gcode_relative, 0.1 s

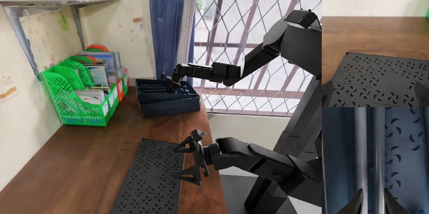R 502 -374 133, 44 16 -88, 26 -96 -4, 25. L 443 243 215, 93 4 -36, 3 -100 -2, 99. Camera 462 603 663, 8 -83 -55, -100 -9 0

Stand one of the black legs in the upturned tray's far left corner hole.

T1 G91 G1 X-0.2 Y-0.6 Z0.2 A0.0 B0.0 C0.0 S26.3
